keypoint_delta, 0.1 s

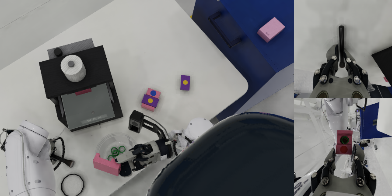R -75 848 93, -91 -21 -35, -11 95 -29, 48. L -318 1040 143, -5 100 2, 40 0 91, 10. Camera 1052, 0 95 31, 100 0 0

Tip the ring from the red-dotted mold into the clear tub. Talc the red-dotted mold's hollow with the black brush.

R497506492508486523504440512 L500500500496500490504500509
